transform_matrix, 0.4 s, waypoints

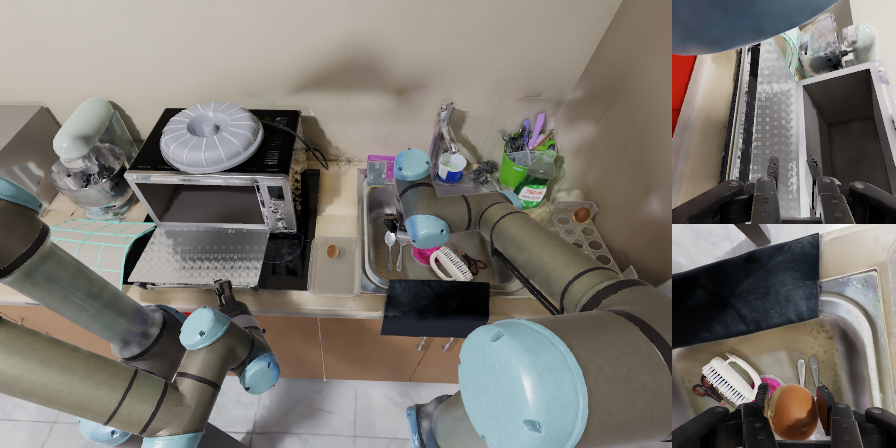R 452 -230 321, 14 -15 -98, 24 96 -11, 42. L 288 263 308, 76 53 -37, 43 0 90, 24. Camera -126 -48 1101, 62 2 -78, 3 -100 0
right matrix: -0.962 0.239 0.135 0.452 0.219 0.964 -0.148 -0.230 -0.166 -0.113 -0.980 0.321; gripper: 0.042
left matrix: -0.478 0.435 0.763 0.288 0.848 0.000 0.531 0.263 0.230 0.901 -0.368 0.308; gripper: 0.024

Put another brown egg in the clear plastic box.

right matrix: -0.985 0.108 0.131 0.432 0.096 0.991 -0.096 -0.075 -0.140 -0.082 -0.987 0.281; gripper: 0.041
left matrix: -0.478 0.434 0.763 0.288 0.848 0.000 0.531 0.263 0.230 0.901 -0.368 0.308; gripper: 0.025
